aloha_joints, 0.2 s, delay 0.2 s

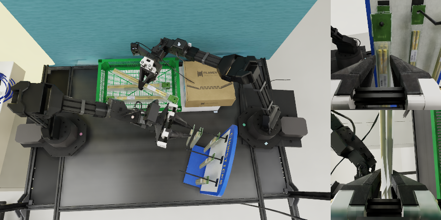R joints -29 38 -24 82 91 -13, 127 83 232, -84 52 -13, 10 -8 -99, 9. L joints -1 9 25 30 -38 -23, -71 -88 274, -32 -95 0, -95 32 -1, 21. Camera -251 1 1032, 33 -1 -95, -4 -100 0
[-0.013, 0.165, 0.438, 0.528, -0.671, -0.405, 0.37, -0.507, 0.670, -0.423, 1.429, 1.594, -0.235, 0.16]

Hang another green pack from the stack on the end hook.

[-0.033, 0.226, 0.357, 0.514, -0.643, -0.401, 0.00, -0.507, 0.670, -0.423, 1.429, 1.594, -0.235, 0.09]
